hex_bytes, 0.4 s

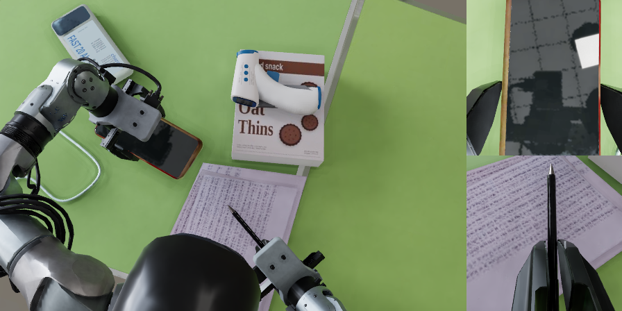R 48 913 4, -47 68 56, 76 -1 65, 8. L -140 922 184, 46 84 -30, -50 -3 -87, 78. Camera 966, 0 99 16, 100 0 0

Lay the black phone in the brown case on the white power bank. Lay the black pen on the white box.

8297FB7E9806800802FFF80F8057E38057FB7FC36E
